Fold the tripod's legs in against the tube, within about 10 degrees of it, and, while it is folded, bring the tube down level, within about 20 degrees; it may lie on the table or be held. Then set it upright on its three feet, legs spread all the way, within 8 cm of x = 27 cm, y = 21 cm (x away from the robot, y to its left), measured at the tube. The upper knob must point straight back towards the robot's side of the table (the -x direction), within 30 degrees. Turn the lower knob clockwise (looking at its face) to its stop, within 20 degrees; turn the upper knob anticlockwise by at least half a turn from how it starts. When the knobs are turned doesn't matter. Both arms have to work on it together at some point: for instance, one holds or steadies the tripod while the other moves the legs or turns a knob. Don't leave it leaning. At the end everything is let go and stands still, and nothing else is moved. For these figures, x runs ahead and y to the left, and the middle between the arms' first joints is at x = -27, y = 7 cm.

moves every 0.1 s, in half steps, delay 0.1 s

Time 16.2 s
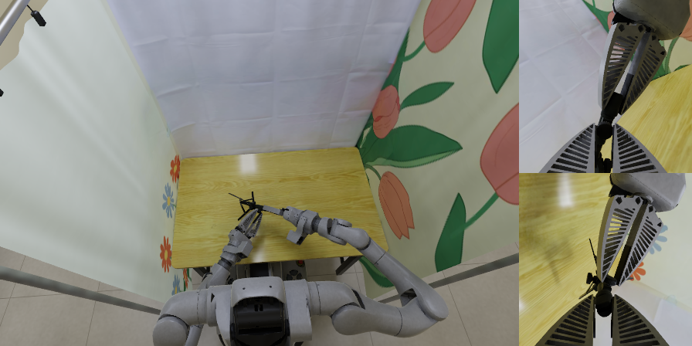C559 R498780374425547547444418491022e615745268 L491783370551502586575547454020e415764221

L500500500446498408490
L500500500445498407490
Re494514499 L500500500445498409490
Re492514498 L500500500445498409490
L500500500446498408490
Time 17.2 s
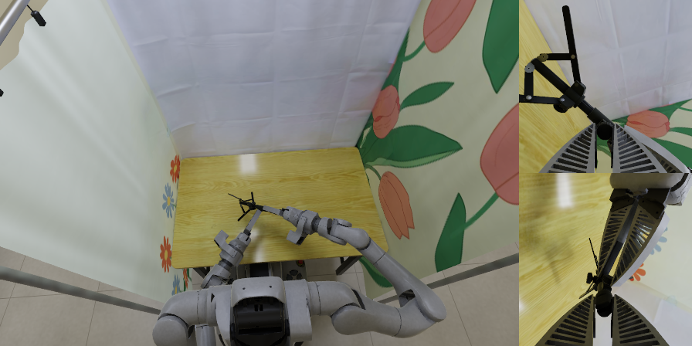C559 R498780373425547547444418491022e614746268 L490782371551502586508400498020e443764215

L502500503456498426490e508506509
L503502501462500439490
L503502501481500469523
L501502502497500492523e491502501
L500500500499500498519e487502499
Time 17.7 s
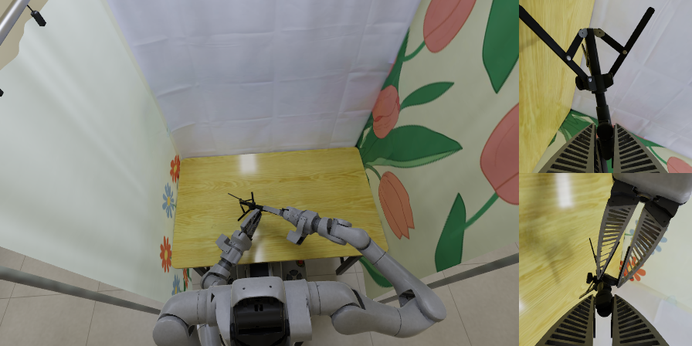C559 R498780373425547546444418491022e614746268 L491783371551502586467408521039e448764216

hold
hold
hold
hold
R501500502471518518490 L492500488
R501500502440538537490 L484500477501498502500
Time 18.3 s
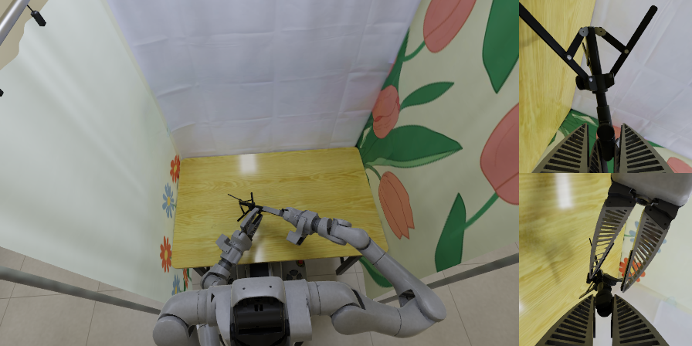C559 R497779372424546546448414501022e613747267 L490783370551502586466408522040e445763215

R506504505429546542490 L469504473501494504500e459472465
R506504505429544542490 L464508469498492508500e450466459
R506504505429544542490 L459514480497492509500
R505500507435542540490 L459516490498492508500
R503500505461528525490 L469512497499494506500
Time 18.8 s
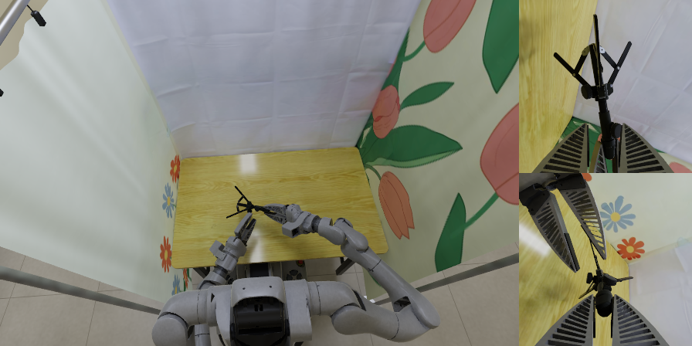C559 R498779373424546545491423563022e609752263 L482784365545504589469407520040e439758209

R503500505468522520490 L476510504499494506500e471496496
R500500500462522522490 L475510510499494506500e467500501
R501500502465522519490 L478508508
R501498502473518517490e474528498 L483504507499498503500
R501498502484512511490e479522498 L487506506
